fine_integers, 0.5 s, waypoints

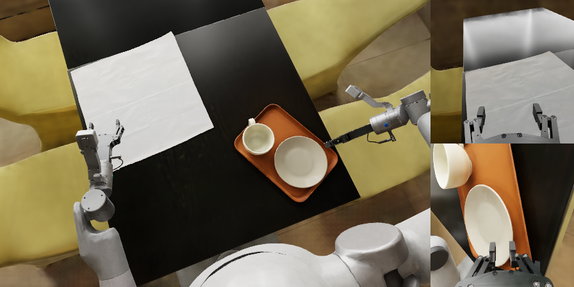R 272 -434 61, 8 76 -64, 13 -65 -75, 19. L 560 209 153, 93 -22 -29, -23 -97 -3, 70. Camera 157 15 1009, 26 -10 -96, -37 -93 0
27216,-43436,6103,-22692,-1102,-1658,1926,56004,20879,15348,24130,-3108,17930,7040

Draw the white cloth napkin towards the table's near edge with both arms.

29242,-39097,10145,-22736,-3458,-2060,2390,54548,21552,14107,24179,-4145,17126,6546
